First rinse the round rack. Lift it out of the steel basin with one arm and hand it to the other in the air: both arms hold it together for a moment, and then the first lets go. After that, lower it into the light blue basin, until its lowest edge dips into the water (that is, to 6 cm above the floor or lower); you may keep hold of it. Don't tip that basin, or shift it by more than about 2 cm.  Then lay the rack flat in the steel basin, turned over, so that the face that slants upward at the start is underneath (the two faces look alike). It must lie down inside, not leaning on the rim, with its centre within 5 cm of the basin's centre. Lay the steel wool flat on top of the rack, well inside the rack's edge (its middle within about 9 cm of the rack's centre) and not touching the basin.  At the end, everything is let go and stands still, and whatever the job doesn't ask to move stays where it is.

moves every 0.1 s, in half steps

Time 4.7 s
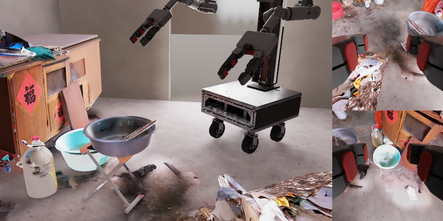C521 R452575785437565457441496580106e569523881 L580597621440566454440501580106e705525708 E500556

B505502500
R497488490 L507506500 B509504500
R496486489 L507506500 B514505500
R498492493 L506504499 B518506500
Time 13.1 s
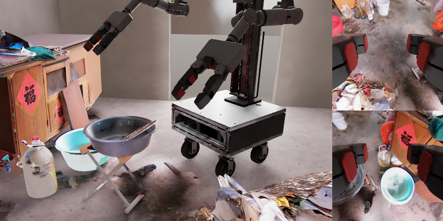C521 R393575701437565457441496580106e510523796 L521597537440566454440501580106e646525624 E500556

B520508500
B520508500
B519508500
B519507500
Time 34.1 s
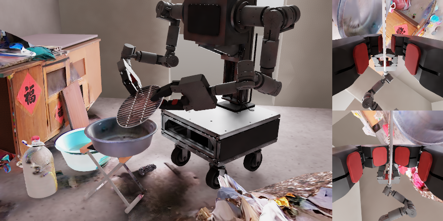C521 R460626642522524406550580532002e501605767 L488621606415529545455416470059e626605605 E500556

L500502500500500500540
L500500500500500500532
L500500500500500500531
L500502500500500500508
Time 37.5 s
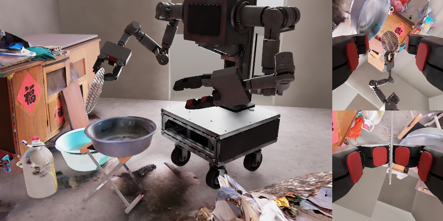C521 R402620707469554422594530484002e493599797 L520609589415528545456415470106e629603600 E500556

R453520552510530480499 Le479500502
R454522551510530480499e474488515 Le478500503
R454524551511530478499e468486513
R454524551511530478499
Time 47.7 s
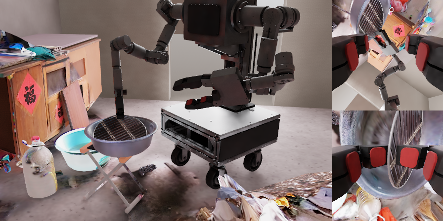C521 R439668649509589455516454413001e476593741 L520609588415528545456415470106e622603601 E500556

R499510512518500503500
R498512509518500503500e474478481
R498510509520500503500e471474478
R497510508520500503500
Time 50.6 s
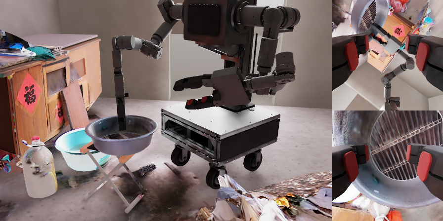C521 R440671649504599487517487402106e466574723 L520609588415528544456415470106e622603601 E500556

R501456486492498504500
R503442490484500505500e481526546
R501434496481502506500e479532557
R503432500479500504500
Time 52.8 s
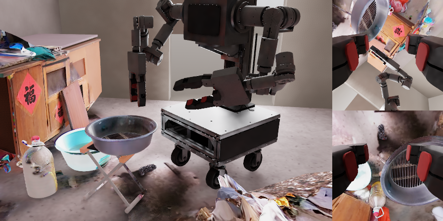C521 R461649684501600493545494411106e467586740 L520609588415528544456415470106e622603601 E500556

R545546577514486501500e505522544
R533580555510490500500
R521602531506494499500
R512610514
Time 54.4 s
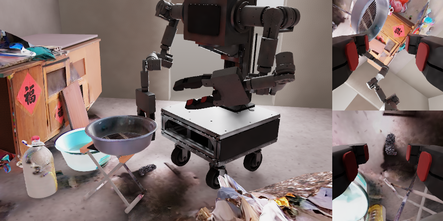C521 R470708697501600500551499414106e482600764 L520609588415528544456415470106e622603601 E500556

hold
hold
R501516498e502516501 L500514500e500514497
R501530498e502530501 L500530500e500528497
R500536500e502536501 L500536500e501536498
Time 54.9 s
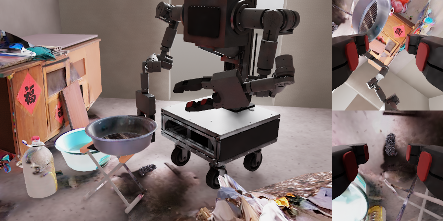C521 R470712697501600500551499414106e482603764 L520612588415528544456415470106e622607601 E500556

R500536500e502536501 L500536500e500536497
R500536500e500536503 L500536500e498536499
R499536502e500536503 L500536500e500536497
R500536500e500536503 L500536500e501534498
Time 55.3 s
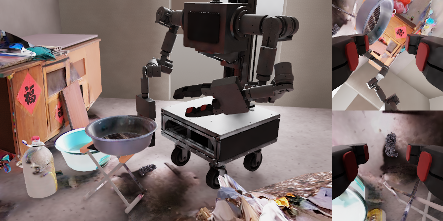C521 R470719697501600500551499414106e482610764 L520619588415528544456415470106e622614601 E500556

R500536500e502536501 L500536500e500534497
R500536500e500536503 L500536500e500534497
R500536500e500536503 L500536500e500536497
R500536500e500536503 L500536500e500536497
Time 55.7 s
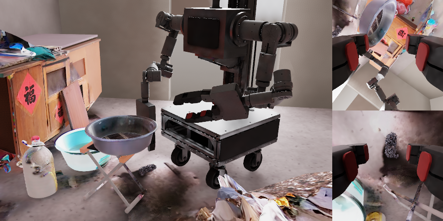C521 R470726697501600500551499414106e482617764 L520626588415528544456415470106e622621601 E500556

R500536500e500536503 L500536500e500534497
R500536500e500536503 L500536500e500534497
R500536500e500536503 L500536500e500534497
R500536500e500536503 L500536500e500536497
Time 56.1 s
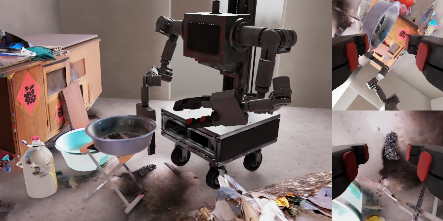C521 R470733697501600500551499414106e482623764 L520633588415528544456415470106e622627601 E500556

R500536500e500536503 L500536500e500536497
R500524500e502524501 L500524500e500522497
R500512500e502512504 L500512500e500510497
R500506500e500506503 L500504500e500506497
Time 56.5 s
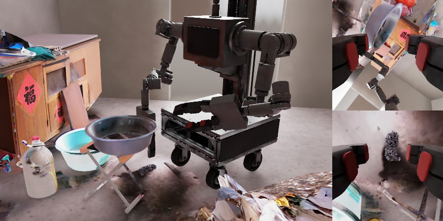C521 R470737697501600500551500414106e482628764 L520637588415528544456415470106e622631601 E500556

R500506500e500508503 L500506500e500508497
R500506500e500510503 L500506500e500510497
R500506500e498512503 L500506500e499512494
R499508502e500510503 L500506500e500508497
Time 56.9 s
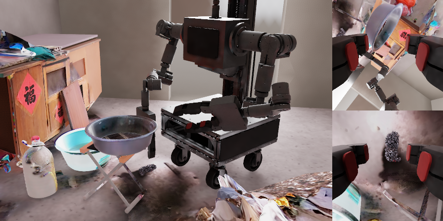C521 R470738697501600500551500414106e483629764 L520639588415528544456416469106e622632601 E500556

R500506500e500508503 L500506500e500506497
R500506500e500508503 L500506500e500508497
R500506500e499510504 L500506500e499510494
R502506501e498512503 L500506500e499512494
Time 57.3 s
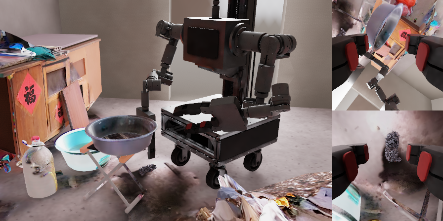C521 R470739697501600500551500414106e483629764 L520639588415528544456415470106e622633601 E500556

R502506501e500510503 L498506499e498510496
R500506500e500508503 L500504500e500506497
R500506500e499508502 L500506500e500508497
R500506500e499510502 L500506500e498510496
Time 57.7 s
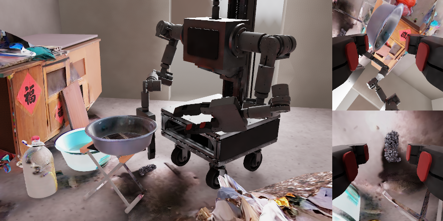C521 R470740697501600500551499414106e483630764 L520640588415528545456415470106e622634601 E500556

R500506500e499512502 L500506500e499512494
R500508500e499510502 L500506500e500510497
R500506500e500508503 L500506500e500506497
Re500508503 Le500506497
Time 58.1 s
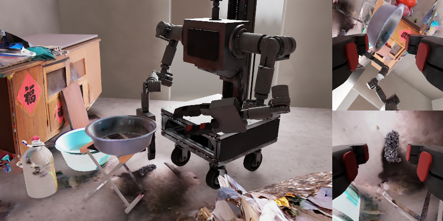C521 R470741697501600500551499414106e483631764 L520641588415528544456415470106e622635601 E500556

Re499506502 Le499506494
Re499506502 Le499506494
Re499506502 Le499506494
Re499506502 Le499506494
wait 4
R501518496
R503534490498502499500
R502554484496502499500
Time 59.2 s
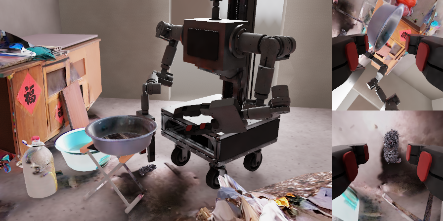C521 R470746696501600499550499413106e483631763 L520641588415528544456415470106e622635601 E500556

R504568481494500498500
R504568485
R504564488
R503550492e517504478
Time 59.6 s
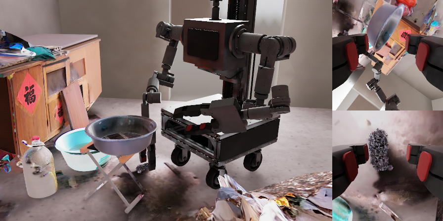C521 R471760695502600498550497413106e485632761 L520641588415528544456415470106e622635601 E500556

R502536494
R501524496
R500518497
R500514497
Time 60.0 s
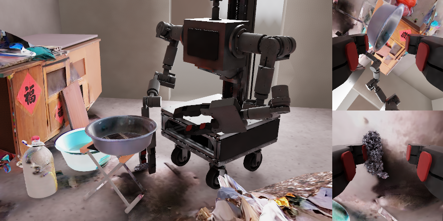C521 R471765694502600497550497413106e487632759 L520641588415528544456415470106e622635601 E500556

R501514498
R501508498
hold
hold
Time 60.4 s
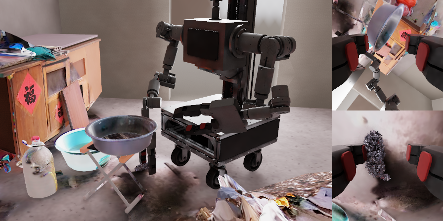C521 R471766694502600497550497413106e487632759 L520641588415528544456415470106e622635601 E500556

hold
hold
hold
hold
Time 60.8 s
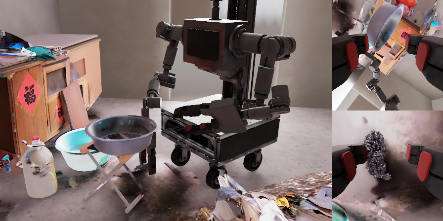C521 R471766694502600497550497413106e487632759 L520641588415528544456415470106e622635601 E500556

R488498503
R475494506
R472498507501498498500
R474502508
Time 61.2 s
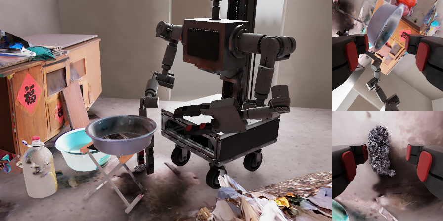C521 R468765695503600497551496414106e485631758 L520641588415528545456415470106e622635601 E500556

R476504505
R478506506
R488504503
R497502500
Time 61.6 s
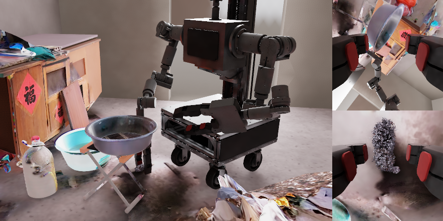C521 R464766696503600498551497414106e483630758 L520641588415528545456415470106e622635601 E500556

hold
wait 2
R500502500500498500495
R500502500500498500495
R499502502500500500495
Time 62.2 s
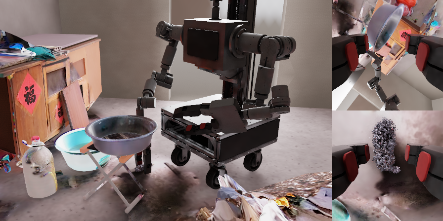C521 R464766696503600498551497414100e483630758 L520641588415528545456415470106e622635601 E500556

R500500500500500500495
R500500500500500500495
R500502500500500500495
R499502502500500500495
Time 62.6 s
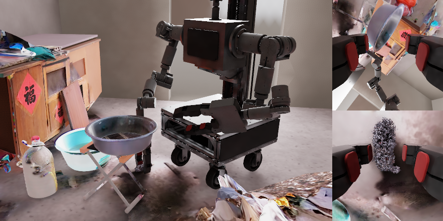C521 R464766696503600498551496414089e483630758 L520641588415528545456415470106e622635601 E500556

R500500500500500500495
R500500500500500500495
R500502500500500500495
R500502500500500500495
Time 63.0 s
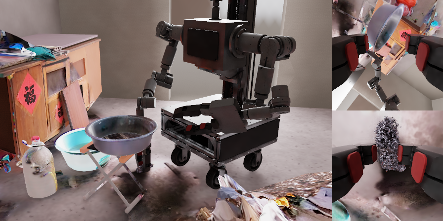C521 R464766696503600498551496414071e483630758 L520641588415528545456415470106e622635601 E500556

R500500500500500500495
R500500500500500500495
R500502500500500500495
R500502500500500500495
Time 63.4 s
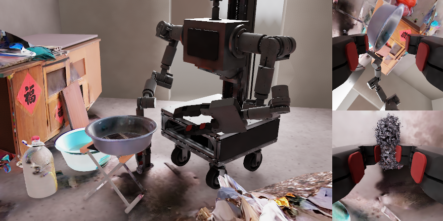C521 R464766696503600498551496414052e483630758 L520641588415528545456415470106e622635601 E500556

R500500500500500500495
R500500500500500500495
R500502500500500500495
R500502500500500500495
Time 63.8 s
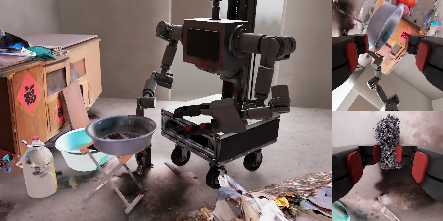C521 R464766695503600497551496414029e483630758 L520641588415528545456415470106e622635601 E500556

R500500500500500500495
R500500500500500500495
R500502500500500500495
R500502500500500500495
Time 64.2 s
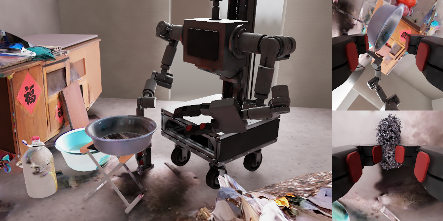C521 R465766695503600497551496414015e483630758 L520641588415528545456415470106e622635601 E500556

R500500500500500500495
hold
hold
hold
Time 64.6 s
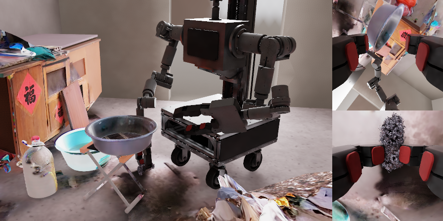C521 R465766695503600497551496414003e483630758 L520641588415528545456415470106e622635601 E500556

R500502500500500500508
R500482500
R500464500
R500452500
R499448502
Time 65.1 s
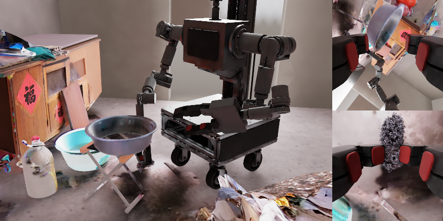C521 R464758694503600497552496415003e482630760 L520641588415528544456415470106e622635601 E500556

R499440502
R500434503
R499422502
R498414503
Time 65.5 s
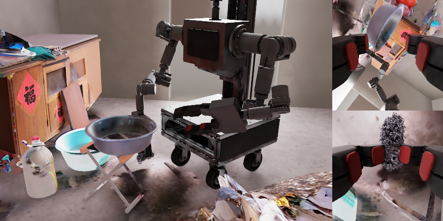C521 R464743695503600498552496415003e480630762 L520641588415528544456415470106e622635601 E500556

R499404504e502502494
R499396502e505502484
R500392500
R498390499
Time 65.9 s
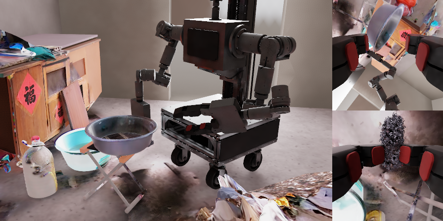C521 R464721696503600498552497414003e479629760 L520641588415528545456415470106e622635601 E500556

R492390501
R487390500
R480392500500498500500e478480446
R476392499e473474442
